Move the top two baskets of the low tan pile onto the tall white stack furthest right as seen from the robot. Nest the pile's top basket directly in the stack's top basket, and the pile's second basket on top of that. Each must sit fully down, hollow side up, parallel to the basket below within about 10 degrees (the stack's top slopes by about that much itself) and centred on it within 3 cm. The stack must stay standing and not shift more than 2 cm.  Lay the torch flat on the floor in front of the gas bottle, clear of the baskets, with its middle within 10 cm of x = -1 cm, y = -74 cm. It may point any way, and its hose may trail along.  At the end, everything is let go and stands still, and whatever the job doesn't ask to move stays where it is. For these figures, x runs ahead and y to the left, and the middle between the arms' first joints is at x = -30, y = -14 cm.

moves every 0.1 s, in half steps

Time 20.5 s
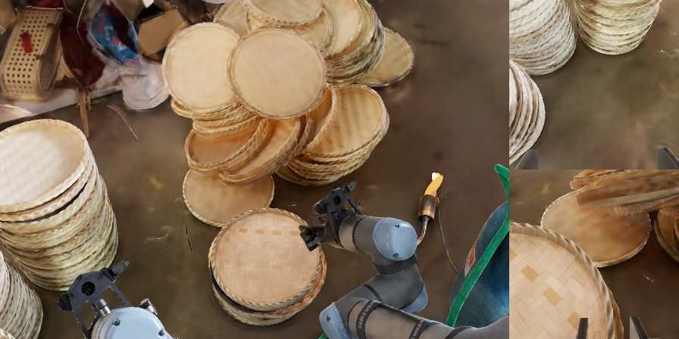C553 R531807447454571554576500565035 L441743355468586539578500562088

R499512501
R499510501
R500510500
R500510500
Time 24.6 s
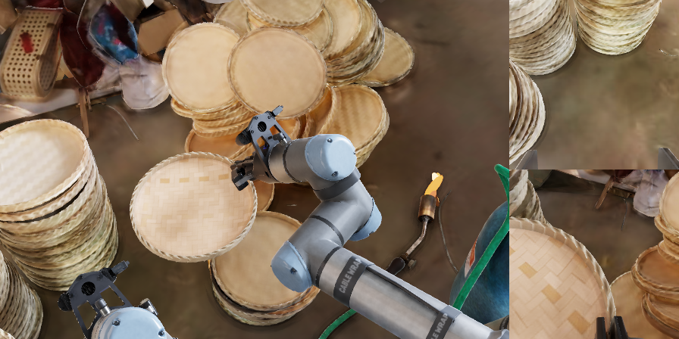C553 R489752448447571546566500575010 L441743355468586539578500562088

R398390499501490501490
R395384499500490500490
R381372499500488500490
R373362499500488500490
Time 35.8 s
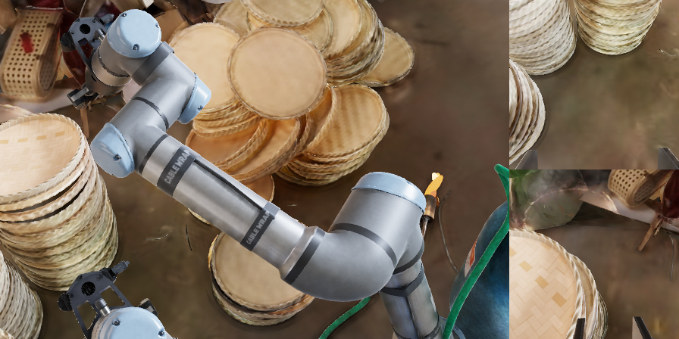C553 R419726469455583534567506574039 L441743355468586539578500562088

R558536524503502503500
R579548529504504504500
R599560532504504504500
R619574532504504504500
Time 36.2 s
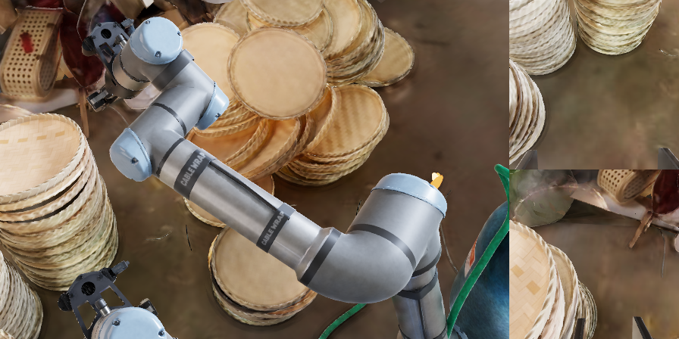C553 R427732473454582535568506573039 L441743355468586539578500562088

R638586529506506506500
R657598522507506504500
R675610515507506504500
R689620504508506506500
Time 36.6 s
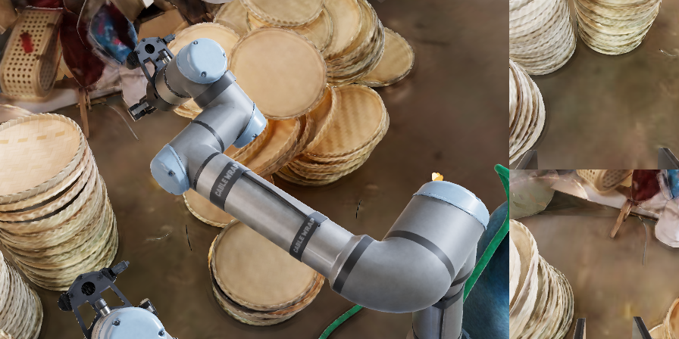C553 R445743476454580539569506572039 L441743355468586539578500562088

R704630490508506506500
R714638477508508506500
R722644460510508504500
R670612464507506504500
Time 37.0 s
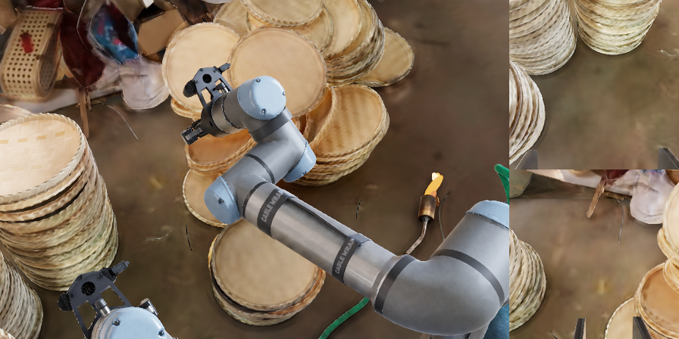C553 R470759474453577543571505570039 L441743355468586539578500562088

R673614453508506503500
R674618440508506503500
R689628426508506503500
R699634411508506503500
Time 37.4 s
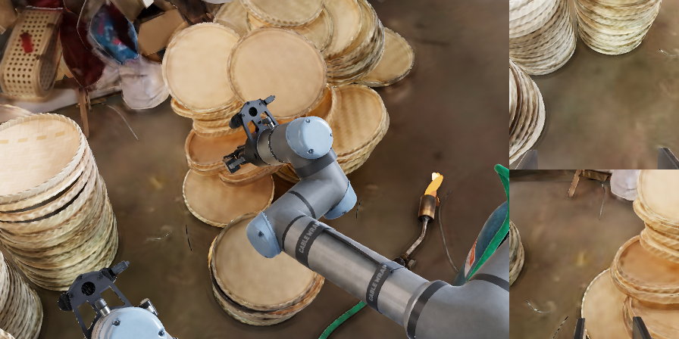C553 R491773468453575546573503568039 L441743355468586539578500562088

R653604427506504503500
R649602420507504501500
R643600415507504501500
R645602408507504501500
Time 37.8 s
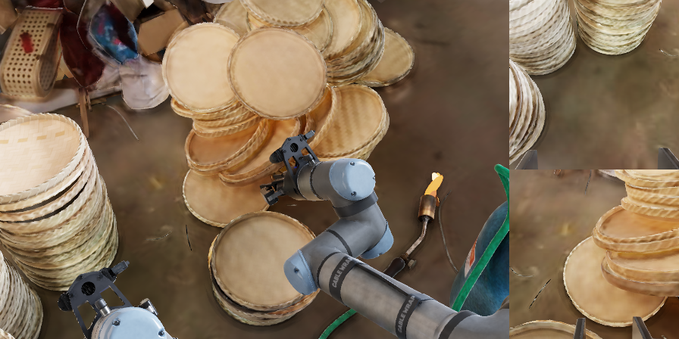C553 R511786458454573549574502567039 L441743355468586539578500562088

R643602403507504501500
R631594405507504501500
R612582414507504501500
R590566428504504501500
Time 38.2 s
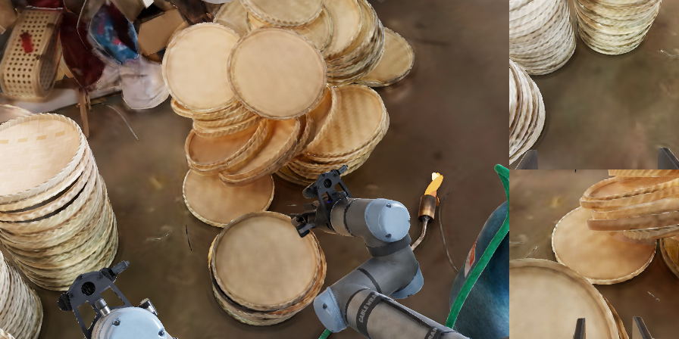C553 R527797447454572552575500566039 L441743355468586539578500562088

R564548448
R540530466
R523518480
R511508489
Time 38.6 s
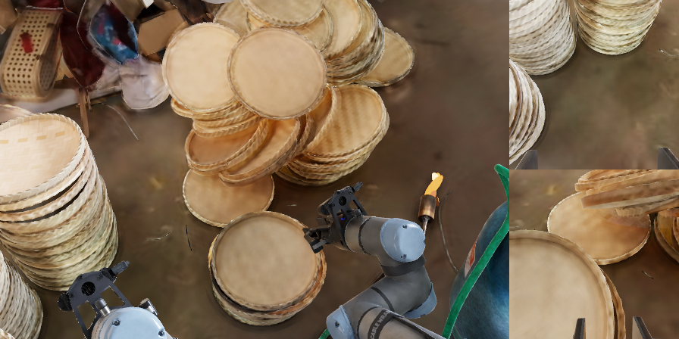C553 R533802442454571553576500565039 L441743355468586539578500562088

R506504494
hold
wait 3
R494508508
R490516515
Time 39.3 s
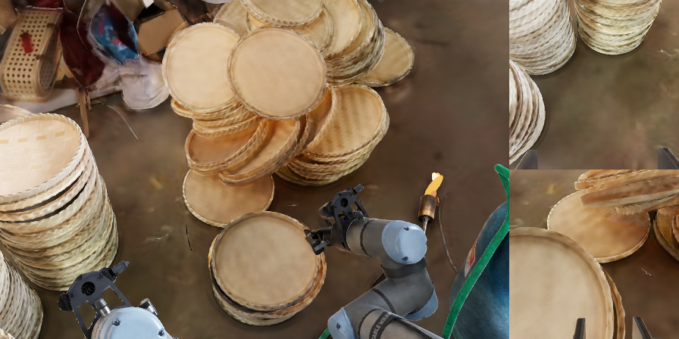C553 R533802441454571553576500565039 L441743355468586539578500562088

R487522521
R486526523
R486524525
R486524523
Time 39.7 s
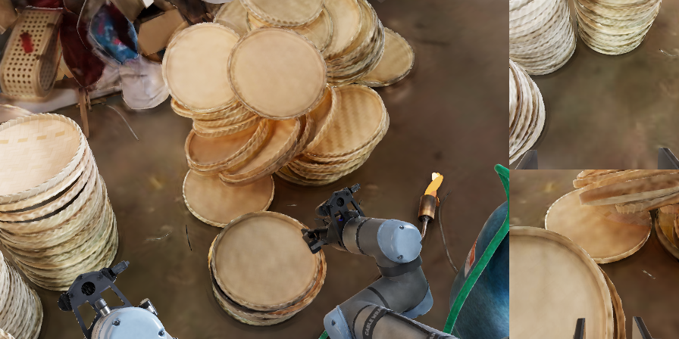C553 R532805444454571553576500565039 L441743355468586539578500562088

R489520520
R490520515
R493520513
R493520510
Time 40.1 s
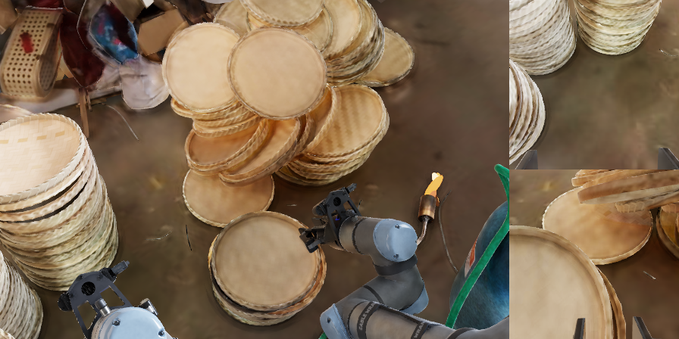C553 R531808446454571553576500565039 L441743355468586539578500562088

R494518508
R496518507
R497518506
R497516506
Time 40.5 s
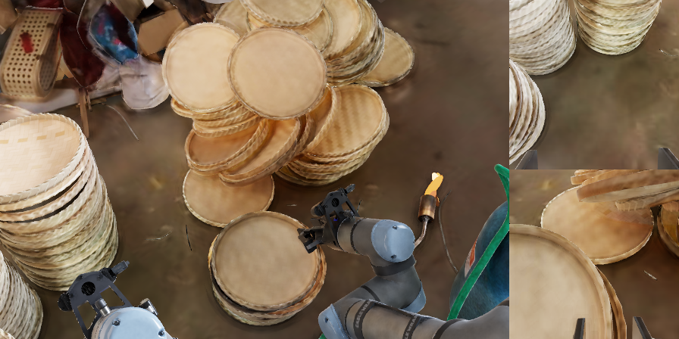C553 R530810447454571554576500565039 L441743355468586539578500562088

R496516504
R497514503
R497512503
R497512503
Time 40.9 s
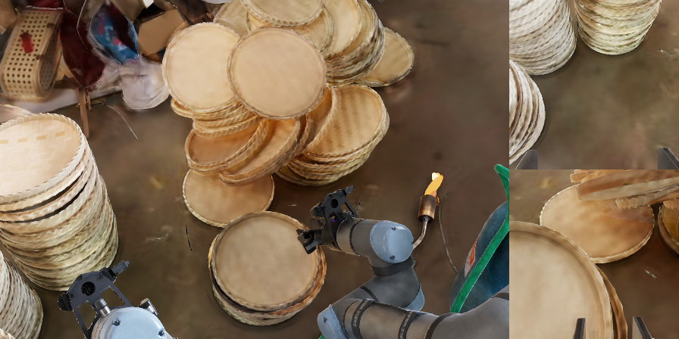C553 R530812447454571554576500565039 L441743355468586539578500562088

R497510503
R497510503
R497510503
R497510503
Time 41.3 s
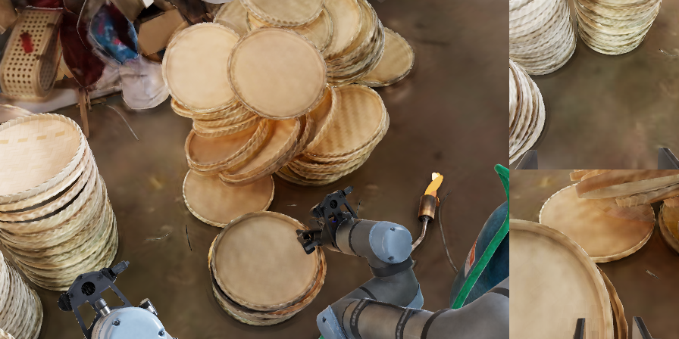C553 R529813447454571554576500565039 L441743355468586539578500562088

R497510503
R499508501
R499508501
R499508501
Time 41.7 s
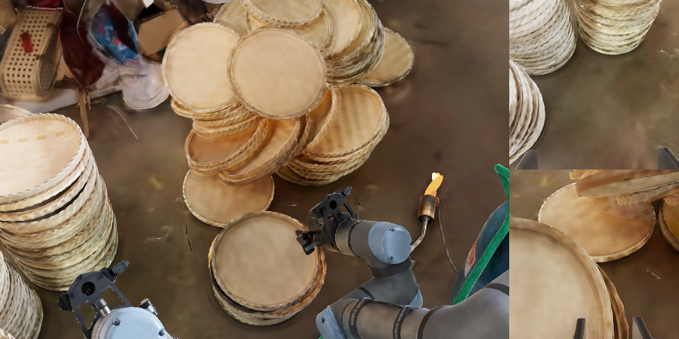C553 R529814448454571554576500565039 L441743355468586539578500562088

R499508501
R499508501
R499506501500500500461
R499504501500500500461
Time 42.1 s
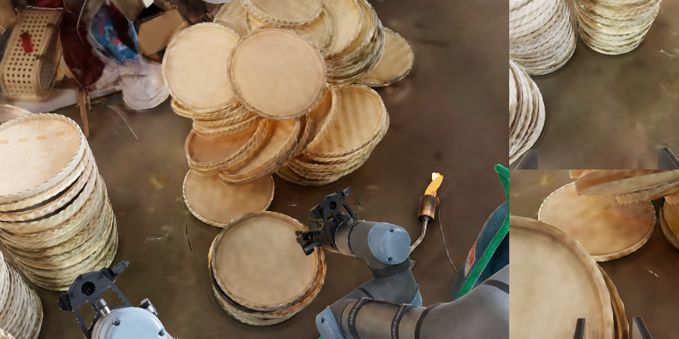C553 R529814448454571554576500565039 L441743355468586539578500562088

R499504501500500500461
hold
R499502501500500500475
R500502500500500500487
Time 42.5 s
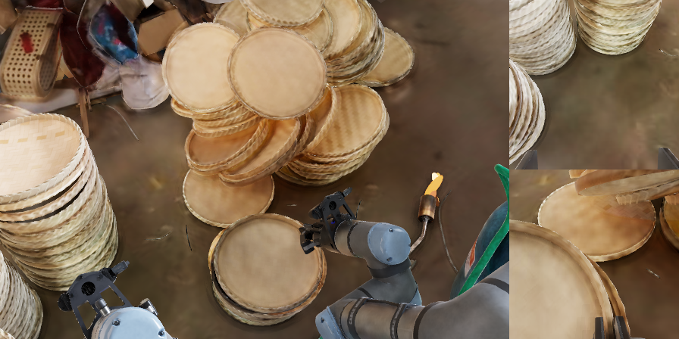C553 R529815448454571554576500565012 L441743355468586539578500562088

R500502500500500500488
R500502500500500500488
R500502500500500500488
hold
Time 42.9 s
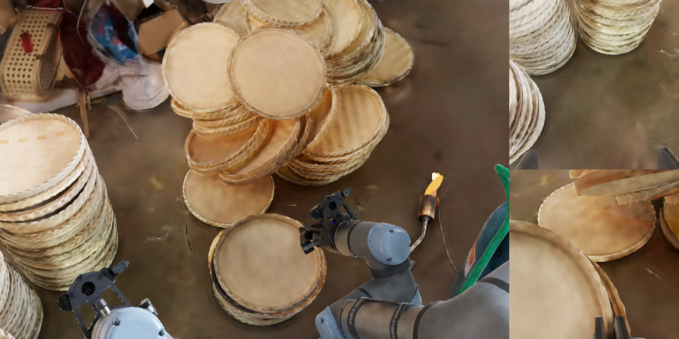C553 R529815448454571554576500565012 L441743355468586539578500562088

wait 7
R499454499
R497408500
R477368500500498500490
R456342501501496501490
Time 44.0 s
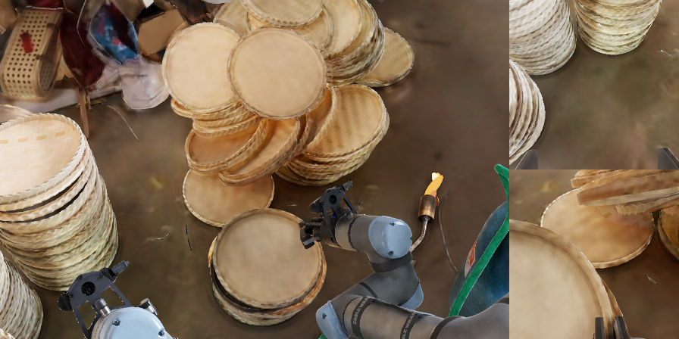C553 R528807448454571553576500565012 L441743355468586539578500562088

R432338500501492501490
R411338498501490501490
R425376498500492500490
R417378498500492500490
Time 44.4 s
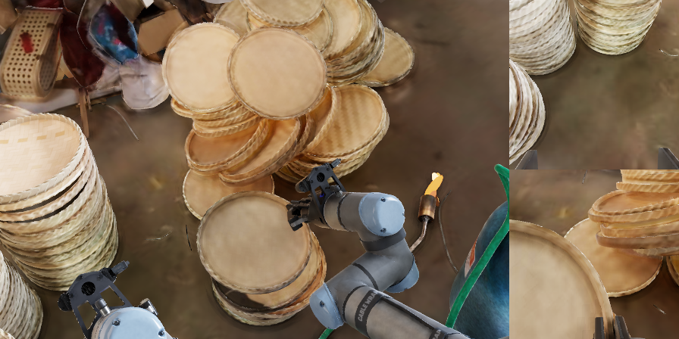C553 R519789448452571552574500568012 L441743355468586539578500562088

R411378498500492500490
R400368498500490500490
R391358498501488501490
R414388498501490501490
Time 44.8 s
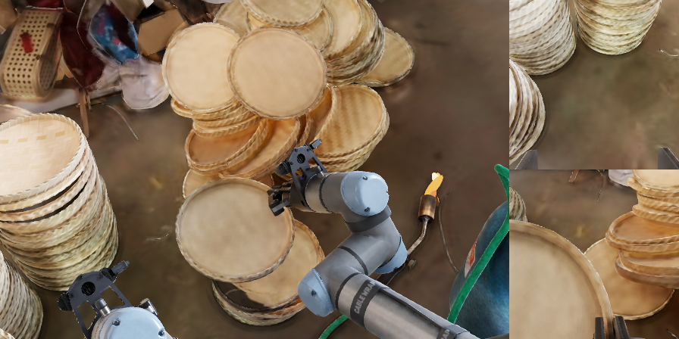C553 R508775448450571550571500570012 L441743355468586539578500562088

R411384498501490501490
R408380498500490500490
R398368499500490500490
R390360499500490500490
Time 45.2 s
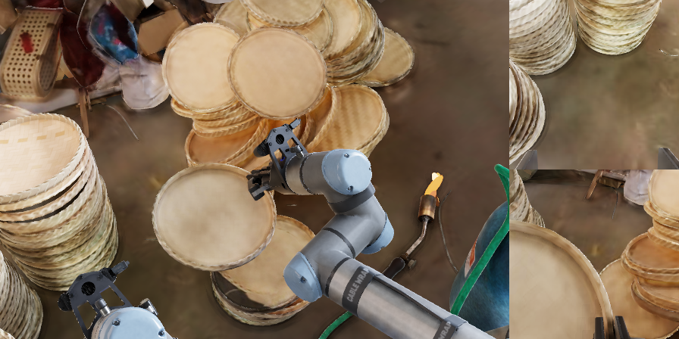C553 R497761448448571548568500573012 L441743355468586539578500562088

R414388498500492500490
R411386498500492500490
R408382498500490500490
R398370499501490501490
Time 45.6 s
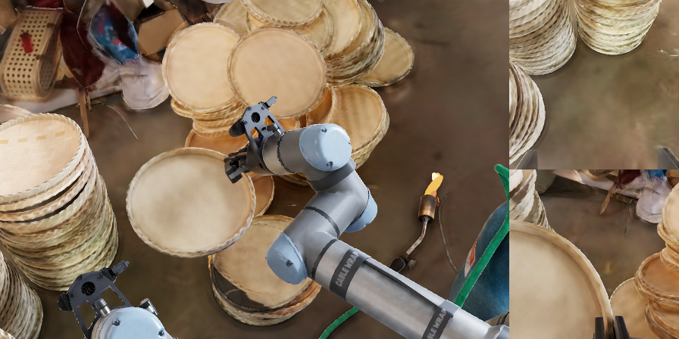C553 R486747448447571546565500576012 L441743355468586539578500562088

R390360499501488501490
R414390498501490501490
R411386498500490500490
R408382498500490500490
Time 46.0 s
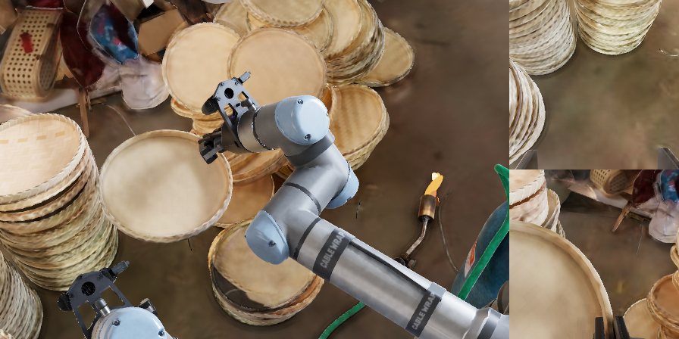C553 R474732448444571543562500579012 L441743355468586539578500562088

R426406500500492500490
R446432500
R467460498
R484478498
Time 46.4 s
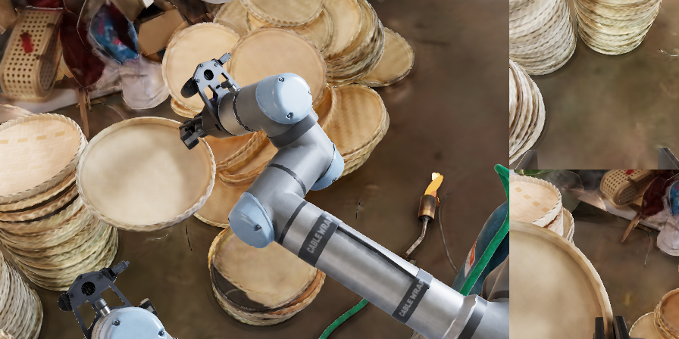C553 R467723448443571542559500580012 L441743355468586539578500562088

R493488499
R496492499
R499494499
R499496499
R500496500
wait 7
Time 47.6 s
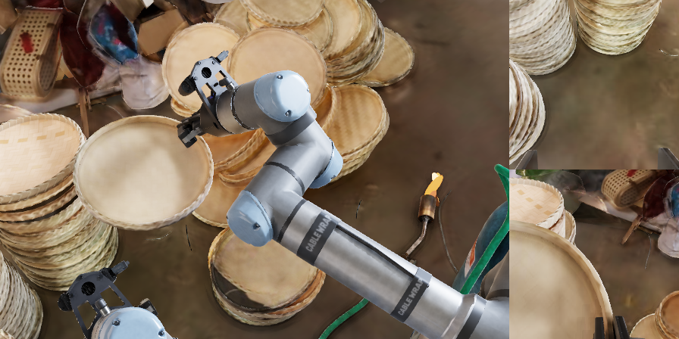C553 R466722448443571542559500581012 L441743355468586539578500562088

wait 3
R490498504
R466494514499502499490
R429490531494504497490
R385490549492504494490
R344494567487506493490
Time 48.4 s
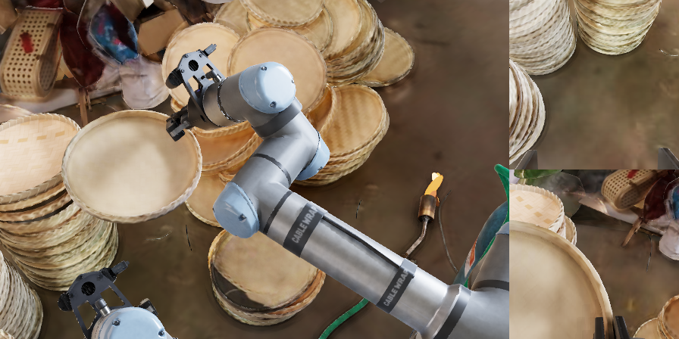C553 R459721451444572541560501580012 L441743355468586539578500562088

R310504578485508490490
R285520583483508489490
R270540583482510487490
R269560579482510487490
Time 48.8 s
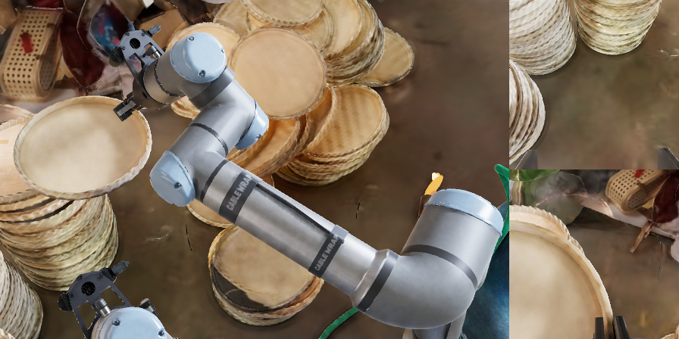C553 R435722461449577538563504577012 L441743355468586539578500562088

R279574569483508489490
R303582557485508490490
R336580544489506491490
R378568530490506493490
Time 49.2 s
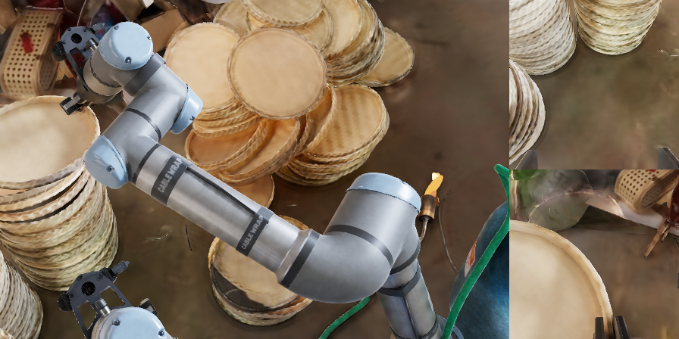C553 R411730468453582534566506575012 L441743355468586539578500562088

R422548518494504494490
R453530510
R476518504
R487510501
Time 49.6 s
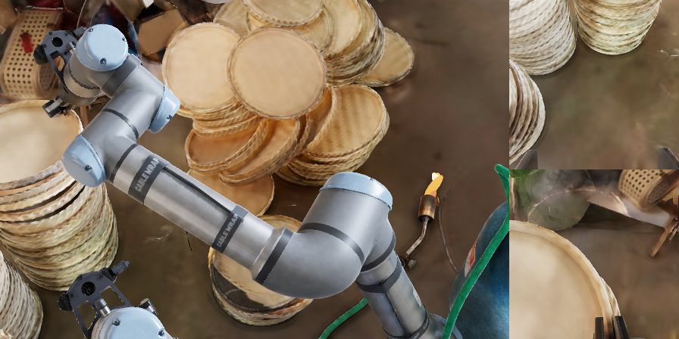C553 R404735470455583534567506574012 L441743355468586539578500562088

R494506500
R496504499
R497504500
R497504500
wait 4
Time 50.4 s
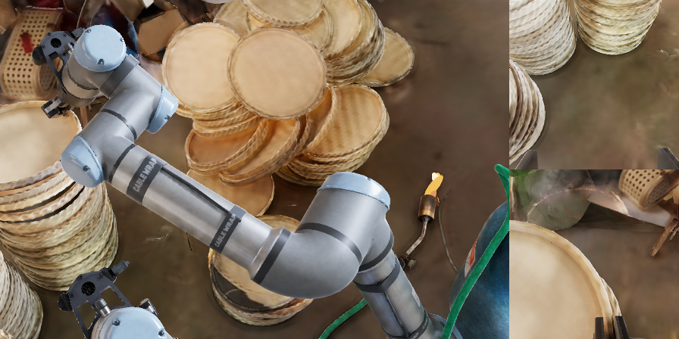C553 R403735470456583534567506574012 L441743355468586539578500562088

R499502499
R499504499
R500504500
R500506500
R501508499
R501508499
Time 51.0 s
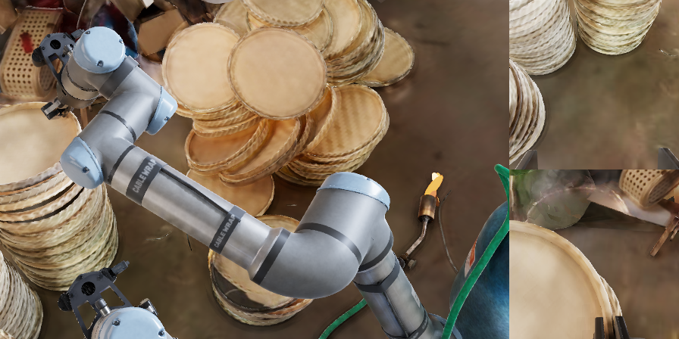C553 R403736470456583533567506574012 L441743355468586539578500562088

R501506499
R501504499
R503502500
R503504500
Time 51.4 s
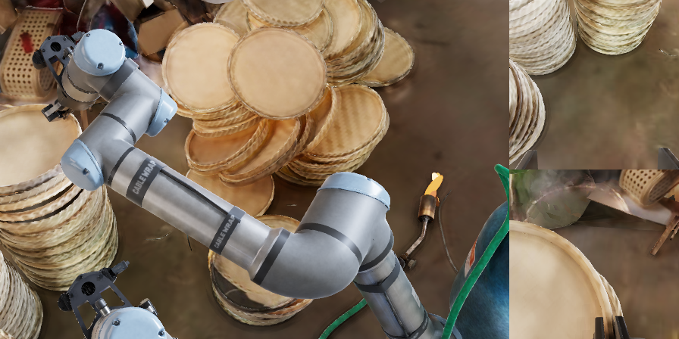C553 R403738470456583533567506574012 L441743355468586539578500562088

R503504500
R503504500
R503504500
hold
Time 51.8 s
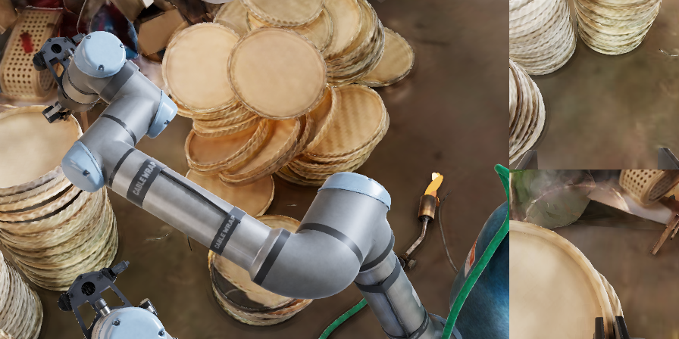C553 R403739470456583533567506574012 L441743355468586539578500562088

R503502500
hold
R503502500
R503502500
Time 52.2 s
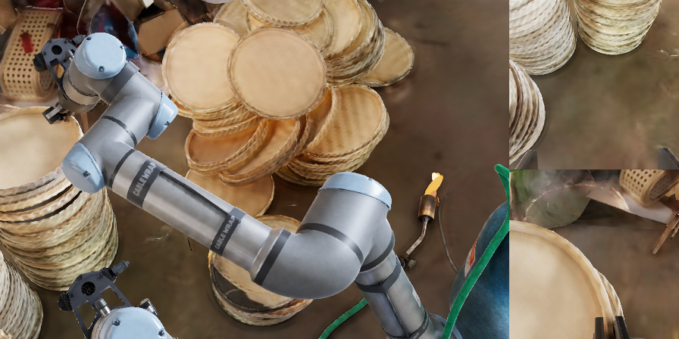C553 R403739470456583533567506574012 L441743355468586539578500562088

R503504500
R503504500
hold
R503504500
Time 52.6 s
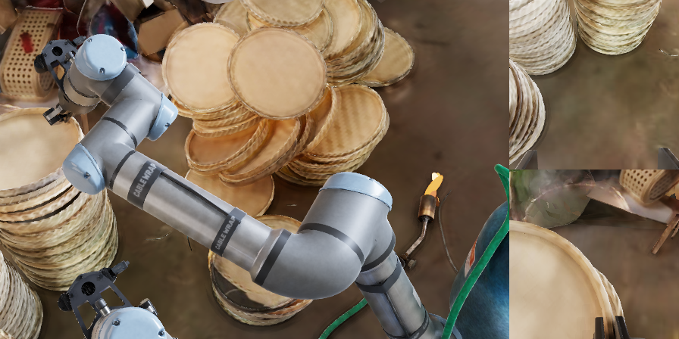C553 R403740470456583533567506574012 L441743355468586539578500562088

R503504500
R500500500
hold
R500498500
hold
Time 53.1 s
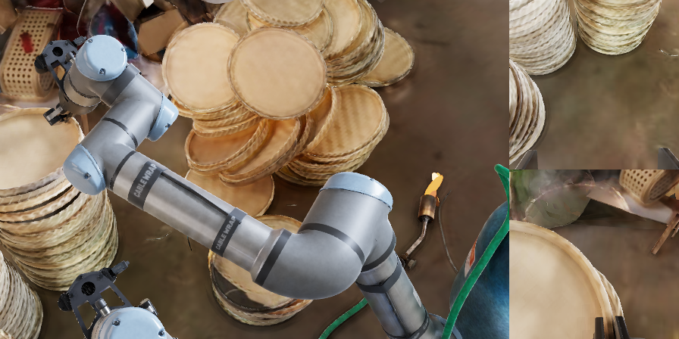C553 R403740470456583534567506574012 L441743355468586539578500562088

R500498500500500500527
R500498500500500500527
R500498500500500500527
R500500500500500500527
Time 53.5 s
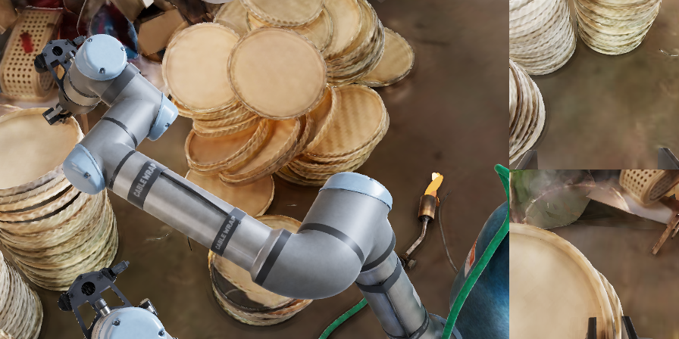C553 R403740470456583534567506574029 L441743355468586539578500562088

R501500501500500500517
hold
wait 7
R511458497
R521416496
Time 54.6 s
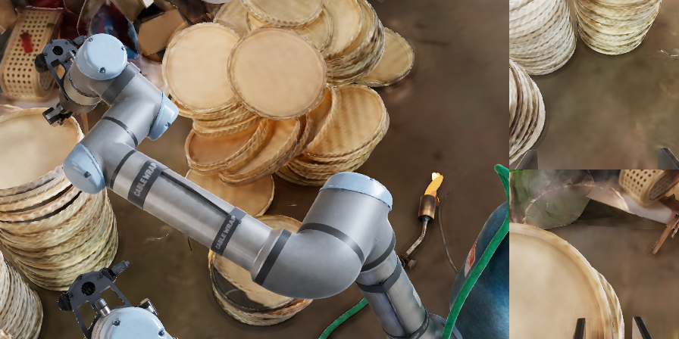C553 R403739471456583534567506574039 L441743355468586539578500562088

R559390495
R593380492
R623382491
R603406491
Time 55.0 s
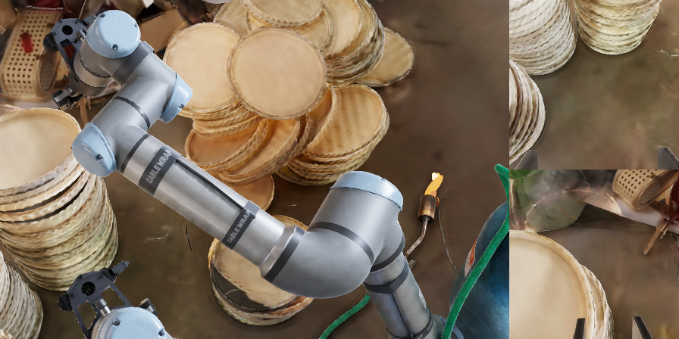C553 R412726470456583534567506574039 L441743355468586539578500562088

R613412489
R620414488
R634406488
R647398487
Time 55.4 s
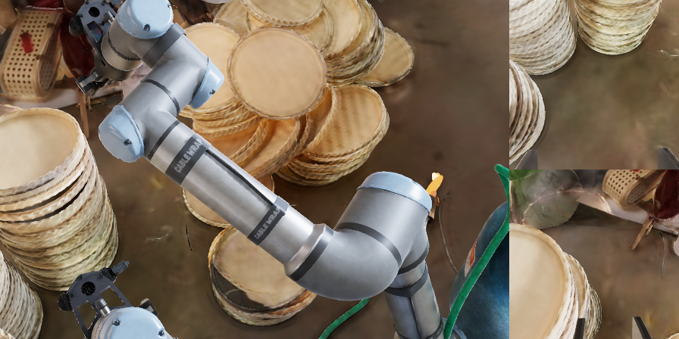C553 R427715469456583534567506574039 L441743355468586539578500562088

R616420489
R619418489
R585442492
R559460495
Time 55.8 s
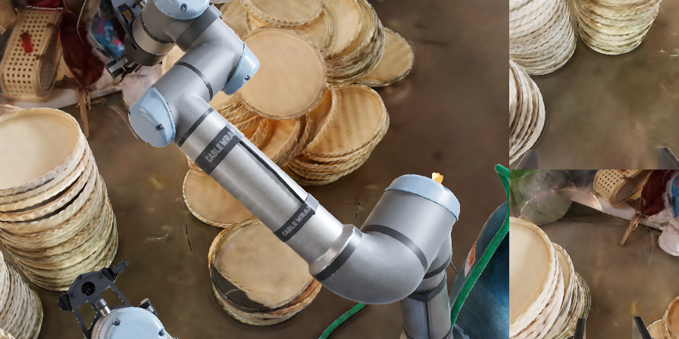C553 R440706468456583533567506574039 L441743355468586539578500562088

R535474496
R520484497
R510490499
R504492499
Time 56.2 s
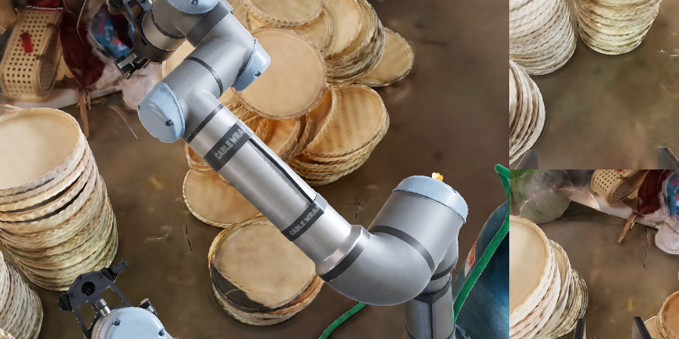C553 R444704468456583533567506574039 L441743355468586539578500562088

R501496499
hold
hold
hold
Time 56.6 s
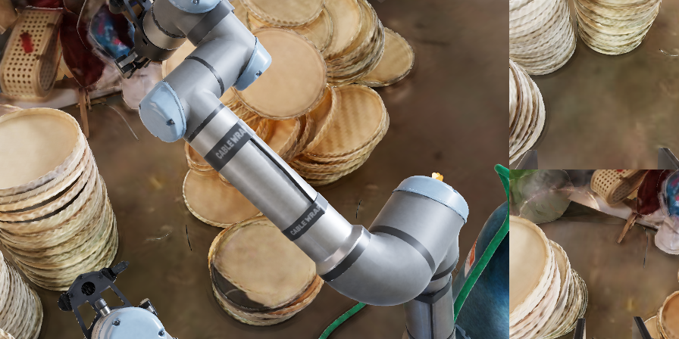C553 R444704468456583534567506574039 L441743355468586539578500562088

hold
hold
hold
hold
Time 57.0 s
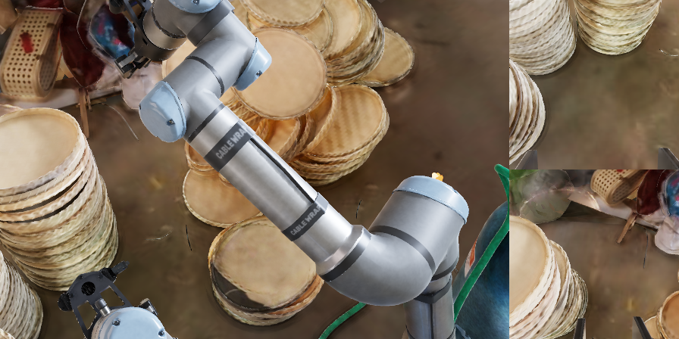C553 R444704468456583534567506574039 L441743355468586539578500562088

hold
hold
hold
hold
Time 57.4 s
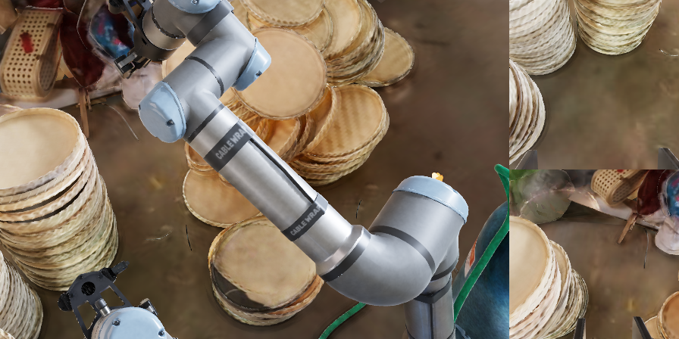C553 R444704467456583534567506574039 L441743355468586539578500562088

done
